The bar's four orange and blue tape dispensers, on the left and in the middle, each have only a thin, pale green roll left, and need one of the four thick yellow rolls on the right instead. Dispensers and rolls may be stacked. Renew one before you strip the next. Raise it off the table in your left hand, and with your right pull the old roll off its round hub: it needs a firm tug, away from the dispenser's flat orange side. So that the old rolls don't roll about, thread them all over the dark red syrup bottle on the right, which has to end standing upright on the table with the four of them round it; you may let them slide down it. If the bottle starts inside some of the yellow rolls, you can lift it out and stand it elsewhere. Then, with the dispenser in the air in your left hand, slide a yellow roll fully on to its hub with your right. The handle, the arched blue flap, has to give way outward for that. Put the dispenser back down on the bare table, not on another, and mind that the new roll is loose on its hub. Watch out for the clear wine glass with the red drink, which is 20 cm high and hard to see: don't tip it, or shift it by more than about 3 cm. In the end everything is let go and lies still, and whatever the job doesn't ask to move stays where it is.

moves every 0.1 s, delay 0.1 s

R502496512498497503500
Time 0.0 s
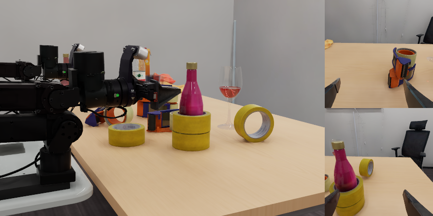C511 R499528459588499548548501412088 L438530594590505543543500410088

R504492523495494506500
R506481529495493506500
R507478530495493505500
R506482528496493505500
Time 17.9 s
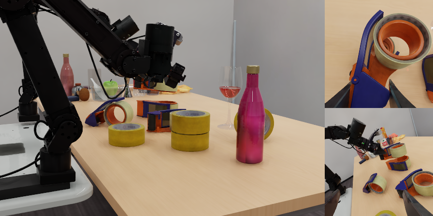C511 R486516496486502599589544512087 L479535582555580523543496410046

L501482469493521500490
L501483469493521501490
L499483469492521501490
L499484469492521501490
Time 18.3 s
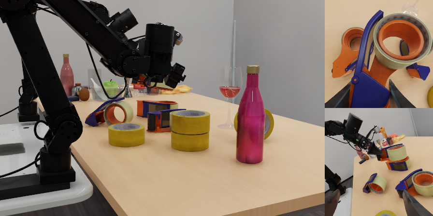C511 R486516496486502599589544512087 L478530571556583501520488403046

L499486468492521502490
L499486468492521502490
L498485467491521502490
L497485467491522501490
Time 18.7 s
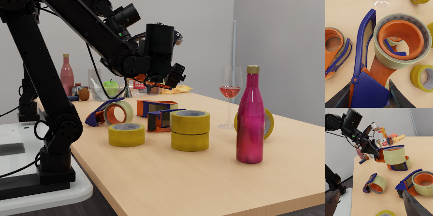C511 R486516496486502599589544512087 L478526561550584480497478402046

L496485467491522501490
L496485466490522502490
L496485466490522502490
R498500510 L495486468491521502490
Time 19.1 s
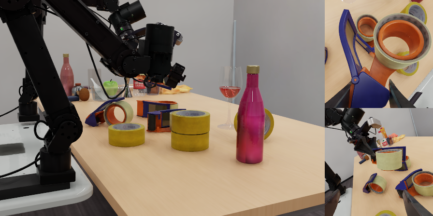C511 R486516496486502599589544512087 L477522550539583460474468409046

R498501518 L494487472491518501490
R498501520 L495488476492515501490
R500500512 L496490484494509500490
R499499509 L497493490496505500490
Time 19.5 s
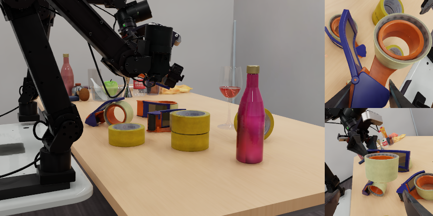C511 R485516501486502599589545511087 L476519542528580447458461418046

R499499510 L497494494497503499490
R499500510 L498494494497502499490
R499500509 L498494494496502499490
R499499509 L498494494496502499490
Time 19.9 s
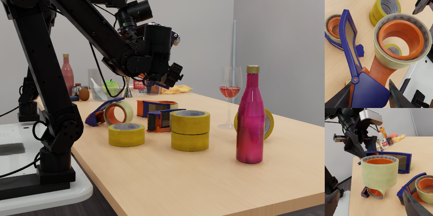C511 R485516505486503599589544511087 L476519542527580446457460419046

R499499509 L499495495497502499490
R499500508 L499496498
R500500506 L499497499
R500499503 L500498499
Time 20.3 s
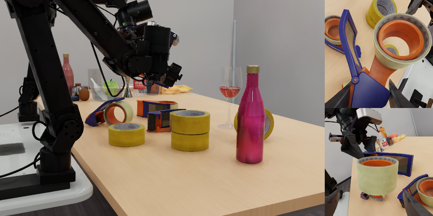C511 R484516508486503599589544511087 L476518541526579444456458421046

hold
hold
hold
hold
hold
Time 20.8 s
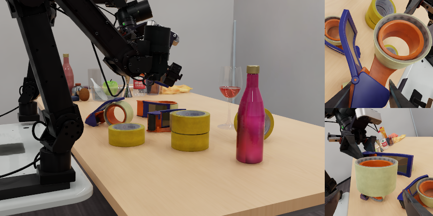C511 R484516508486503599589544511087 L476518540526578444455458421046

hold
hold
hold
R501501508501499500500
R501502515
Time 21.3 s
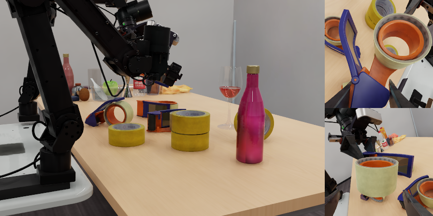C511 R484516509486502599589544512087 L476518540526578444455458421046

R501502522502499500500
R501501523
R502500516
R501498513
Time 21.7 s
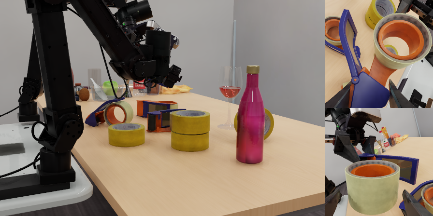C511 R484518517484501599589544514087 L476518540526578444455458421046

R499498513
R499499513
R500500508
R500500506
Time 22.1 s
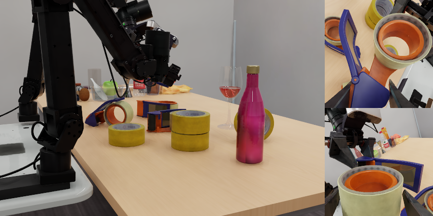C511 R484518521484501599589544514087 L476518540526578444455458421046

R500499507
R500499508
R500499507
R499499507
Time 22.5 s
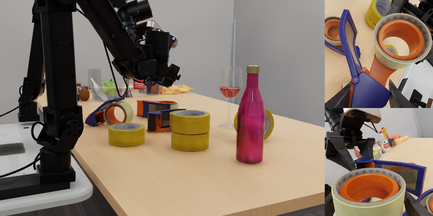C511 R484518524484501599589544514087 L476518540526578444455458421046

R500499506
R500500503
hold
hold
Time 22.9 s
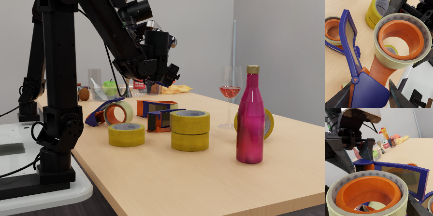C511 R483518526485501599589544513087 L476518540526578444455458421046

hold
R500499500500500500460 L500500500500500500540
R500499500500499500460 L500500500500500500540
R501500500500500500460 L499500500501499500536
R500498500501500499460 L500503502502499501517
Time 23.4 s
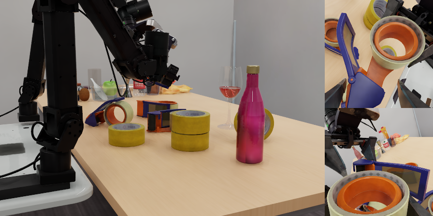C511 R483518526485502599588545513085 L476516540527577442454457422077

R500497500501500499460 L500504503
R500497500 L500504503
R500498500 L500504502
R500498500 L500503501
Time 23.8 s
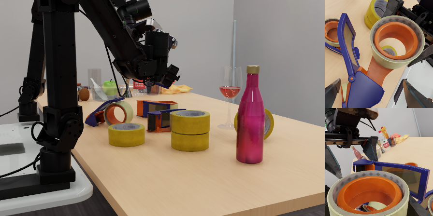C511 R483518526485502599588545513085 L476517540527578443455458421087

R500498500
hold
R500499500498499502490 L497496503502500498500
R501499501495498504490 L494492506505501496500
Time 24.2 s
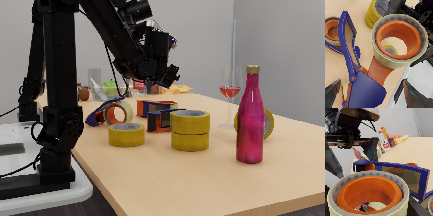C511 R483518526485501599588545513085 L476517540527578444455459421087

R501500501490496508490 L491491507509503492500
R500502501487495511490 L489492506513505489500
R499504500485495513490 L492496502515506487500
R498506500484494513490 L495500500515506486500
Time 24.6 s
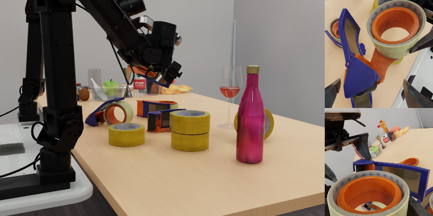C511 R485516527481510598584554511085 L472515543532582453449473418087

R498506499484494513490 L497503500514505486500
R497506499484494514490 L498503500514505485500
R497508499483494515490 L499502499515505485500
R497508499483494514490 L499501498515505485500
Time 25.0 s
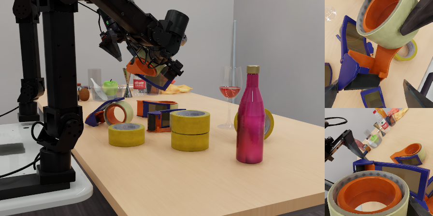C511 R486515528473524593574567505085 L469517543542584466442497419087

R498509499483494514490 L500502496514505485500
R498509498484494514490 L501503495513506486500
R497508497487496512490 L505503495509505489500
R495505497492497509490 L507504497506503492500
